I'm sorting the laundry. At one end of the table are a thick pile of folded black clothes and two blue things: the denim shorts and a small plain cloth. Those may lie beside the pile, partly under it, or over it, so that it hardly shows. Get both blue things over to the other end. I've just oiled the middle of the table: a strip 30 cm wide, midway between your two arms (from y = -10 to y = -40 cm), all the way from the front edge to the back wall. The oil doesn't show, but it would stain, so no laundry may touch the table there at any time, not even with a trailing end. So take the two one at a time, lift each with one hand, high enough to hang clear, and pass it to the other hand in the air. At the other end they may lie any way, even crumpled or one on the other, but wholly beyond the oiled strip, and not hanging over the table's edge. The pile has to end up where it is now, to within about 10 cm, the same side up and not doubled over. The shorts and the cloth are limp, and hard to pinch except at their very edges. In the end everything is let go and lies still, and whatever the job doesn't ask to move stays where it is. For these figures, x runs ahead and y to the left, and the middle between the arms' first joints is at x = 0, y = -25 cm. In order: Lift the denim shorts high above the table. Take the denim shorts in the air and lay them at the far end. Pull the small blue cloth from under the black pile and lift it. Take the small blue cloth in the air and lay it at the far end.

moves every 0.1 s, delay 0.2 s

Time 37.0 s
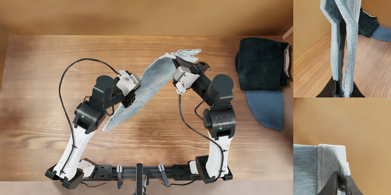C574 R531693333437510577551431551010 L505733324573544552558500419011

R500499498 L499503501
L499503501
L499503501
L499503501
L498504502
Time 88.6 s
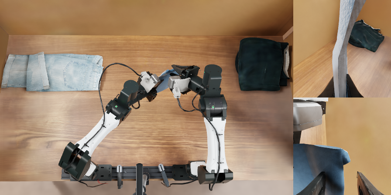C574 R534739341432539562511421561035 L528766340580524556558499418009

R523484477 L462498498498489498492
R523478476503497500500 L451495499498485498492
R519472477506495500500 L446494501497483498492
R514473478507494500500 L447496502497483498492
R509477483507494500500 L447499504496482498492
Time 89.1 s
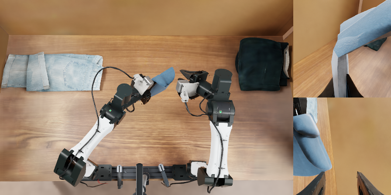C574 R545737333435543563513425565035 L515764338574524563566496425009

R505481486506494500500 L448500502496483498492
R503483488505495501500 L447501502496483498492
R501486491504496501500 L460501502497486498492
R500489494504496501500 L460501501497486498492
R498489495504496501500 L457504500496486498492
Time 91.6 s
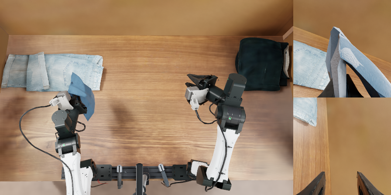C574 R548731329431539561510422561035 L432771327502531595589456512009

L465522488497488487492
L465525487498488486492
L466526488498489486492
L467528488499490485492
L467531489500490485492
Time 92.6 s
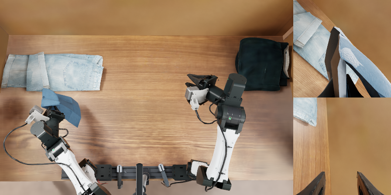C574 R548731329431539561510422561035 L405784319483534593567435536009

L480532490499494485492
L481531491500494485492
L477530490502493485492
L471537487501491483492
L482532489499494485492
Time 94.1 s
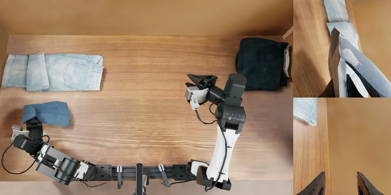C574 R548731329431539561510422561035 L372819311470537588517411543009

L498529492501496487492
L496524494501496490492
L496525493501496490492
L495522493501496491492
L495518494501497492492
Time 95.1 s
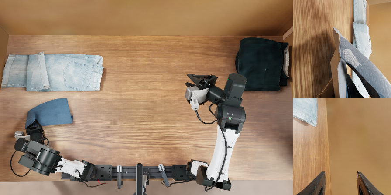C574 R548731329431539561510422561035 L369832309472539587500409541009

L495511495500498496492
L496508495500498497492
L496507495500498497492
L496507496500498497492
L496507496500498498492
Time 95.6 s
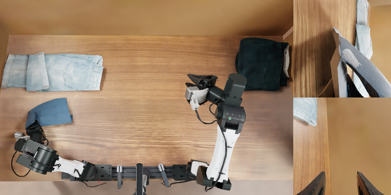C574 R548731329431539561510422561035 L369833309472540587497409541009

L497505496
L499503497
L500502499
L500502500
hold
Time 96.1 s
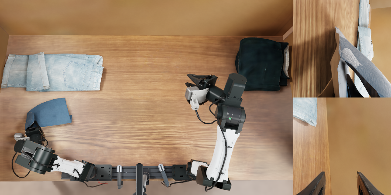C574 R548731329431539561510422561035 L368834308471540587496409540009

hold
hold
hold
L500500500499500500522
L500500500499500500522
L500500500499500500516
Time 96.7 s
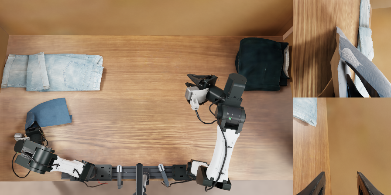C574 R548731329432539561510422561035 L368835308471540587495409541022

hold
hold
hold
L502498493
L505496486
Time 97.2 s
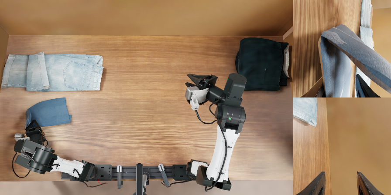C574 R548731329432539561510422561035 L368835308471541587494409541030

L510493474
L516490465
L517491472502503502500
L518485475502504503500
L522481474502505502500
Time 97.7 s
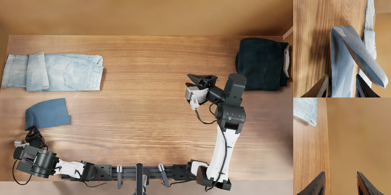C574 R548731329432539561510422561035 L368835297468543585492410542031

L519482480502504503500
L515470485502505506500
L517462487502505503500
L510457488502504506500
L501457492503504510500
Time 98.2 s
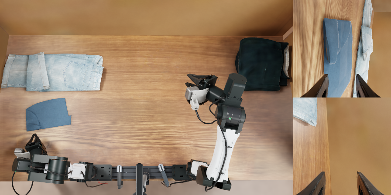C574 R548731329432539561510422561035 L375828287472545585486411543031

L500473497502503508500
L501486499502503505500
L501493501502502502500
L501495501
L501496501
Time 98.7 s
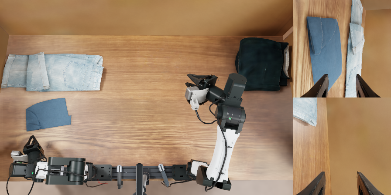C574 R548731329432539561510422561035 L375818285470542586494409542031

L501496501
L501496500
L500497500
L500498500
hold
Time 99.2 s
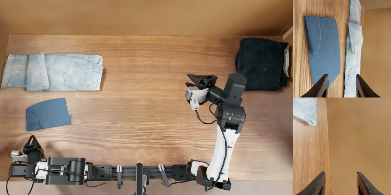C574 R548731329432539561510422561035 L375817285471541587494409541031

hold
hold
hold
hold
hold
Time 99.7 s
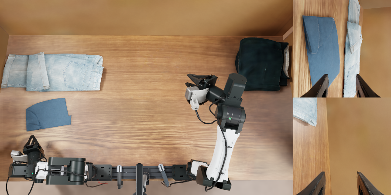C574 R548731329432539561510422561035 L375817286471540587495409540031

hold
hold
hold
hold
hold
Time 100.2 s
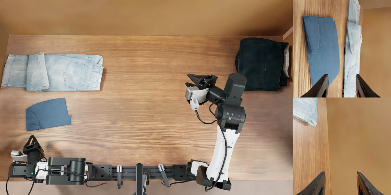C574 R548731329432539561510422561035 L375817285471540587495409540031

hold
hold
hold
hold
hold
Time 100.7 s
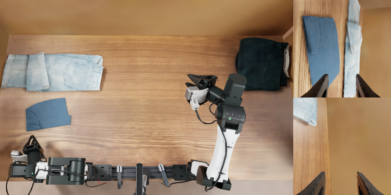C574 R548731329432539561510422561035 L375817285471540587495409540031

done
